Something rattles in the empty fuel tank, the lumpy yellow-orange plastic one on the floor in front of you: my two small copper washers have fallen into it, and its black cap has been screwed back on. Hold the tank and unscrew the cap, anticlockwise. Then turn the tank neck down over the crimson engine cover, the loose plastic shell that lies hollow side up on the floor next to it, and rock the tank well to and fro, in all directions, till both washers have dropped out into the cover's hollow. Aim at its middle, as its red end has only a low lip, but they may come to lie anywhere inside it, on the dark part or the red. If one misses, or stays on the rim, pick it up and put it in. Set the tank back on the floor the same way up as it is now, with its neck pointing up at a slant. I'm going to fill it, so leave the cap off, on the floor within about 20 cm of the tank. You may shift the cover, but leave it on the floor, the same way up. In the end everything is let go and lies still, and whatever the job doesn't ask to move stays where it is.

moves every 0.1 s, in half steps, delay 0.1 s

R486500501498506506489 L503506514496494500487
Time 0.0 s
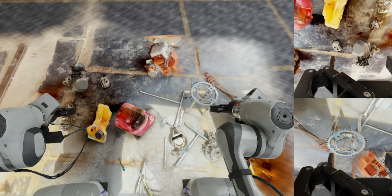C561 R592672333501587549400503497087e577630182 L408671328499586551400502494087e428630178

R470502501495512512489 L509514528494488502487
R450502502491518516491 L514524549488484503490
R444502503489522520500 L515528557486480503500
R440500503489522520500 L515528559486478501500
R442500503489522520500 L515526557486476503500
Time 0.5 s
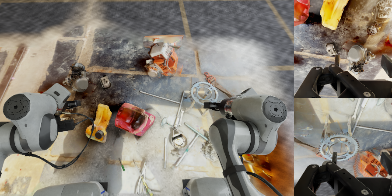C561 R581673333496590543401490512076e577627185 L411676337492590542402500480074e430619190

R440502501489522520500 L516530553486476503500
R440502503489522522500 L516530553486476503500
R440502503491522522500 L514534551484476503500
R440502503489522520500 L512536549482474503500
R440502501489522520500 L514536551482474503500
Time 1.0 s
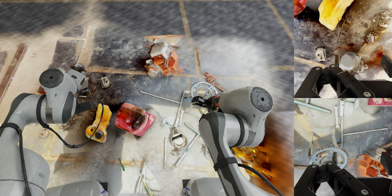C561 R566674333487592537410473534076e576623189 L416685350482595527409494459074e434607214

R440500503489522522500 L514538549484474503500
R440500503491522522500 L512540547484472505500
R440502503491522520500 L512544543482472505500
R440502503489522520500 L512546543480472503500
R440502505489522522500 L510546543480472503500
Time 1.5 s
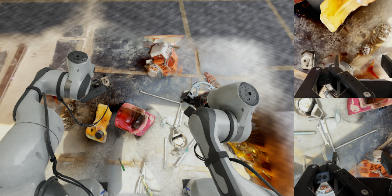C561 R550675334476592532426462555076e575620193 L420697362476597506422484439074e432603242

R440502505491522522500 L508548538482470503500
R440502505491522520500 L510550535482470505500
R440502503491522520500 L509552530480470505500
R440502505491522522500 L509552528480470503500
R442502505491522522500 L507554526480470503500
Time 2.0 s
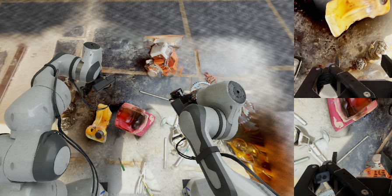C561 R535675335464589529448455573076e574618196 L422712370475595481443470424074e425608269

R440504503489522520500 L505556520480470503500
R446504504491520518500 L505552516482474503500
R454502504493516516500 L503544512486478503500
R464500504495514514500 L502532506488482501500
R480502503498508508500 L504516504494490500500
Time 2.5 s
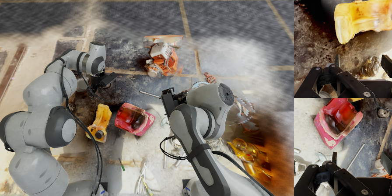C561 R521676335455584530470455584076e573616198 L423726374480590461464456418074e421620290

R482502501498506504500 L502514504494492502500
R482502501496508506500 L502516500494490502500
R478500503498508506500 L502522500492490500500
R484500503498506506500 L502520502496492500500
R484500501498504506500 L500510502496494502500
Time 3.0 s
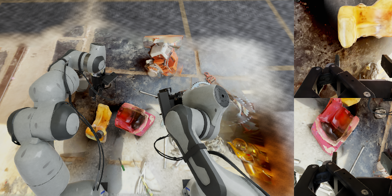C561 R517676335453583531478455587076e573615199 L423731375483587454471451418074e420625296

R486502501498504506500 L504510502496494502500
R484502501498506504500 L502516502494494500500
R486502501498504504500 L500516500496494500500
R492500502 L500506500
hold
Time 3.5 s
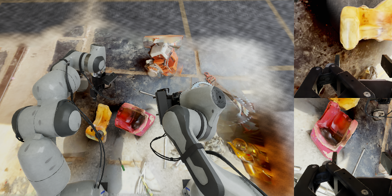C561 R513676335451581531483457588076e573615199 L423734375485586451476448418074e420628299

hold
hold
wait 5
L515516489
L527534475500502500500
L531550469
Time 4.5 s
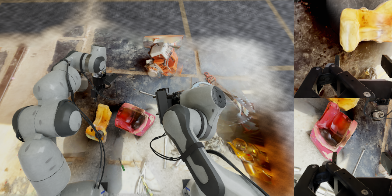C561 R513676336450581530483457589076e573615200 L425736373485585450476448418074e420628299

L523550471500504500500
L509546478
L505542484
L500536490
L500520494
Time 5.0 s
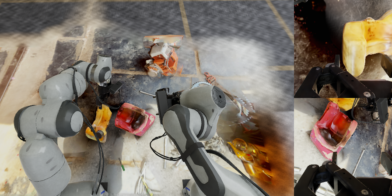C561 R513676336450581530483457588076e573615200 L430747367484585450474447419074e422628299

L498516496
L498518496
L496522496
L498518498
L498514498
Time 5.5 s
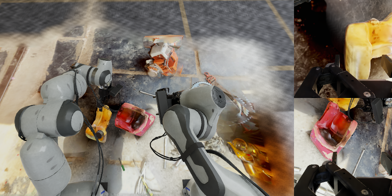C561 R513676336450581530483457588076e573615200 L430752365485585450474448419074e421629300

L498516496
L498518496
L498514498
L498506500
hold
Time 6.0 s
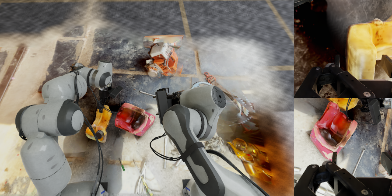C561 R513676336450581530483457588076e573615200 L430755364484585450474448419074e421630300

hold
hold
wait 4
R490498500 L498502498502500500478
R480498499 L496502496502500500478
R464496498 L496502496500500500460
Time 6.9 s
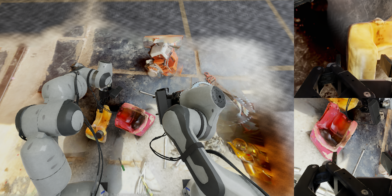C561 R512676336450581530483456588076e573615200 L429755364484586451474448418066e421629300

R458498500 L498500498500500500460
R456496500 L500500500500500500460
R460498500 L500500500500500500460
R460496500 L492484500498496500460
R458498500 L486468499498492500490
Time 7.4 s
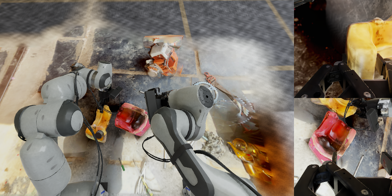C561 R502675335450581530483456588076e572613203 L429755364484586451475448418051e421629299

R458498500 L468450497496480498490
R460498500 L456444492494472496490
R474498501 L466464492496480496490
R474500501 L470466493496478498490
R468500501 L471458487494470500490
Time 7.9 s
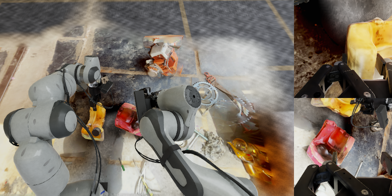C561 R493675335450581530483456588076e570611206 L420745363494585447489447416051e417626296

R472500501 L470462491496480496490
R474500503 L468462491496480496490
R470502503 L475462485494472498490
R456502502 L463450482494466496490
R458502504 L457448482496464496490
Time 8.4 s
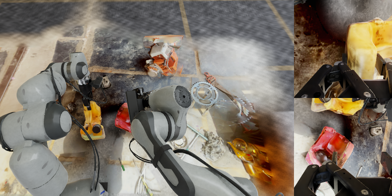C561 R484675335450581530483456588076e569610210 L411735360509583444510444418051e414623292

R462502504 L473458479494466496490
R460502502 L479464481494466498490
R460506504 L481464481494466498490
R460506506 L481462479496466496490
R460508506 L489468479496466496490
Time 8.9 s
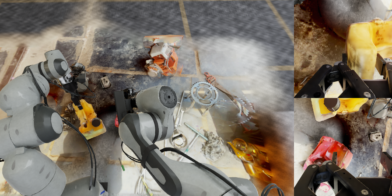C561 R473676335450581530483456588076e566608215 L403725355529580447535440428051e409619286

R460508506 L493472480496466496490
R462512506 L501478482494466496490
R462514508 L505478484494466496490
R478508505 L504486490498480496490
R482508505 L508490492498484498490
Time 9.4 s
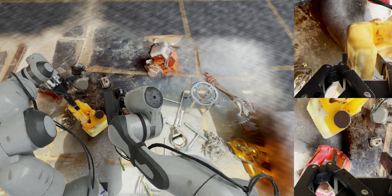C561 R464678336450581530483456588076e563606222 L401719351545577455553436444051e408615280

R482510505 L512494495498478498490
R476514507 L512492495498478496490
R488508507 L504492494500488498490
R494508504 L508494498498492498490
R492510502 L514498501498488498490
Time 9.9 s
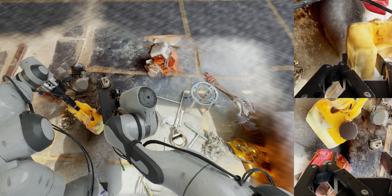C561 R459680337450581530483457588076e561606227 L402718349552576461560435454051e408613277

R490512506 L512498499500486498490
R492510508 L510496498500488498490
R490510506 L512494499498488498490
R490510504 L510496500498490498490
R496506504 L506496500
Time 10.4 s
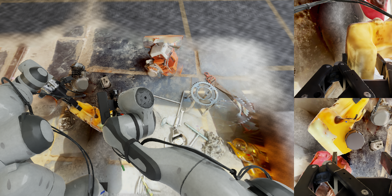C561 R457683338450581530483456588076e560605230 L405718349556575466565434462051e409612275

L504494500
L502496500
hold
hold
hold
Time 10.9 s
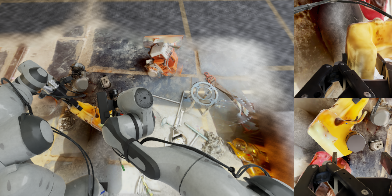C561 R457683338450581530483456588076e560605231 L405718349557575466565434463051e409612275

hold
hold
hold
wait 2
R484518507500500500490
R467534513500500498490
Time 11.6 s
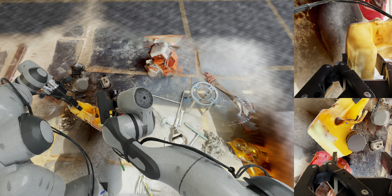C561 R456684338450581530483457589075e560605232 L405718349557575466565434462051e409612274

R461544520500500500492
R471536521
R479528515
R488514505
R490510504
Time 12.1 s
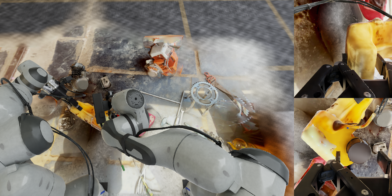C561 R450693342451582530483457589066e559604246 L405718349557575466565434462051e409612274

R490512506
R488516505
R490514508
R490512506
R490512504
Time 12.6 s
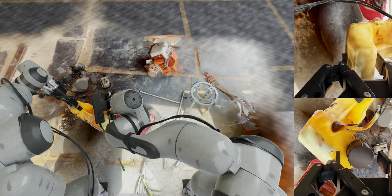C561 R448696343451582530483457589066e561604254 L405718349557575466565434462051e409612274

R492512506
R494508504
R494502500
R496500498
hold
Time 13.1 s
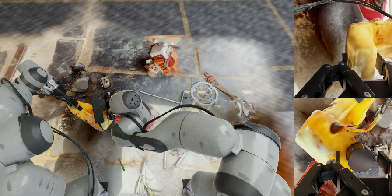C561 R447698344451582530483457589066e564605262 L405718349557575466565434462051e409612274

hold
hold
hold
R500500498500500500460
R502498498500500500460
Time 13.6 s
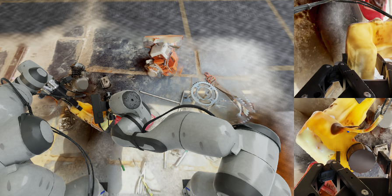C561 R446698344451582530483457589065e564605262 L405718349557575466565434462051e409612274

R502498498500500500460
R504500498500500500460
R502502498500500500460
R502500500500500500460
R502500500500500498460
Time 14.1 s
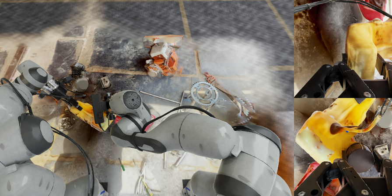C561 R447698344450581530484457589048e564605261 L405718349557575466565433462051e409612274

hold
R500500500517474489490
R500500500533448479490
R500500500541430474490
R502500500547420470490
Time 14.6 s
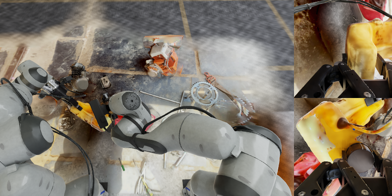C561 R447698344451582531456446572048e564605261 L405718349558575467564433462051e409612274

R502500500549416470490
R502498500550416468490
R500498500541428474490
R500498500535440478490
R502494500527454483490
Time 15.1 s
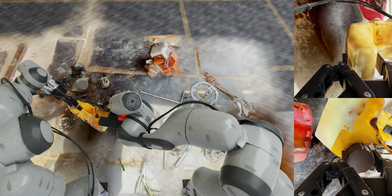C561 R447697344451581531413450494048e569605266 L405718349557575467565434463051e409612274

R504492498519466487490
R504490498517470489490
R504488496517470489490
R506486496519468489490
R508484496519470489490
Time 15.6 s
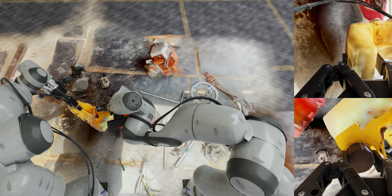C561 R448696343452582531416467457048e573606269 L405718349557575467565434463051e409612274

R508482494510482494490
R510480494504492498490
R510480494502494498490
R506488496
hold
